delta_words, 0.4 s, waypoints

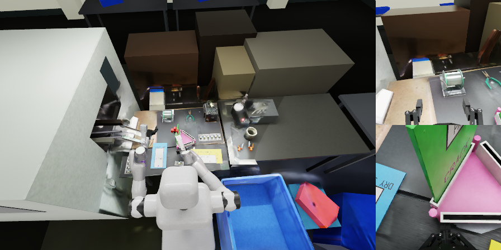R -84 1295 573, -25 77 59, 92 0 38, 0. L -298 1080 663, 8 26 96, 100 1 -9, 70. Camera 1330, -1 85 53, 100 2 0

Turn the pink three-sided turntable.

R left 10 up 2 away 2 tipaway 0
